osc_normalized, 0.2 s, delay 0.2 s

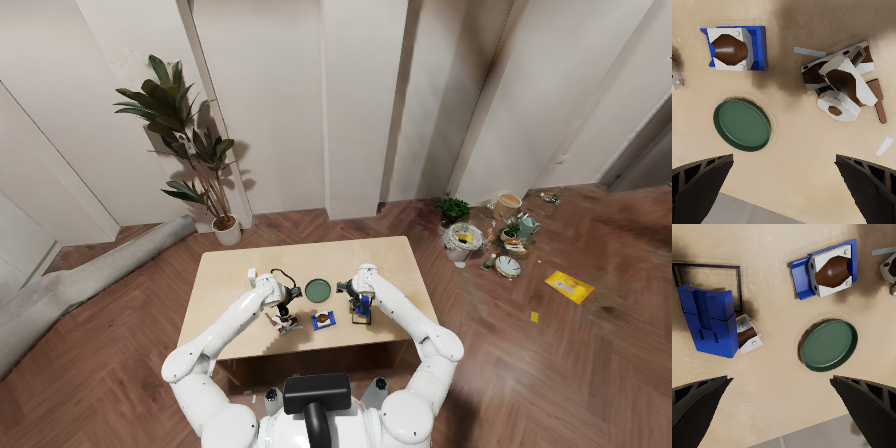R 524 -130 186, 34 19 -92, 7 97 23, 79. L 508 130 184, 35 -15 -92, -19 96 -23, 79. Camera -78 -30 1257, 68 -5 -73, -7 -100 0

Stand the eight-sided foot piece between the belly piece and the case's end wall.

[0.000, 0.000, 0.000, 0.000, 0.000, 0.000, -1.00, -0.007, 0.074, -0.122, 0.082, 0.012, -0.181, -0.88]
